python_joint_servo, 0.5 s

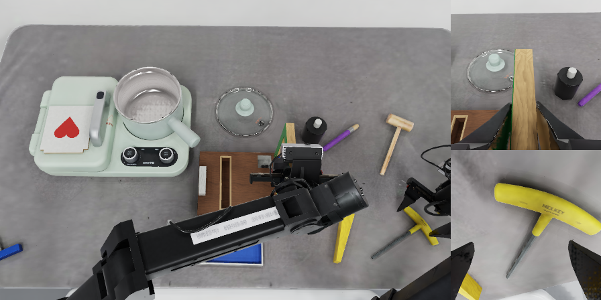R joints -38 106 74 -73 -12 0, 225 -446 46, -17 29 -94, -63 -77 -12, 84. L joints -70 128 119 -49 -54 -53, 318 -135 193, 86 0 -51, 0 -100 0, 18. Camera 8 12 849, 44 -2 -90, 1 -100 3
right.servo_j([-0.663, 1.852, 1.295, -1.278, -0.213, -0.007])
right.gripper.move(0.084)
left.servo_j([-1.227, 2.227, 2.073, -0.857, -0.950, -0.921])
left.gripper.move(0.018)

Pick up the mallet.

right.servo_j([-0.596, 1.791, 1.296, -1.200, -0.189, -0.322])
left.gripper.move(0.000)
